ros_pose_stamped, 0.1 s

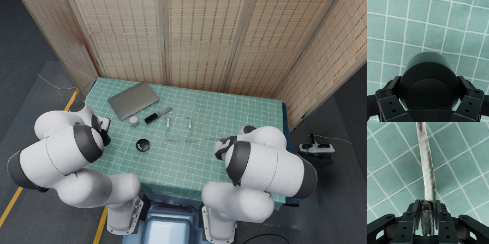R 287 -324 59, -1 0 -100, -78 63 1, 18. L 321 437 107, 1 0 -100, -100 -1 -1, 67. Camera -137 -45 1171, 49 2 -87, 8 -100 2
right_pose: {position: {x: 0.2874, y: -0.3244, z: 0.0591}, orientation: {x: 0.429, y: -0.903, z: -0.002, w: 0.002}}
right_gripper: {position: 0.0178}
left_pose: {position: {x: 0.3209, y: 0.4373, z: 0.1069}, orientation: {x: -0.711, y: 0.703, z: -0.003, w: 0.001}}
left_gripper: {position: 0.0673}

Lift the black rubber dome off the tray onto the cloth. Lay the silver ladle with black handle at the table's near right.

right_pose: {position: {x: 0.2874, y: -0.3275, z: 0.0525}, orientation: {x: 0.427, y: -0.904, z: 0.001, w: 0.001}}
right_gripper: {position: 0.0004}
left_pose: {position: {x: 0.3202, y: 0.4442, z: 0.1069}, orientation: {x: -0.711, y: 0.703, z: -0.001, w: 0.001}}
left_gripper: {position: 0.0277}
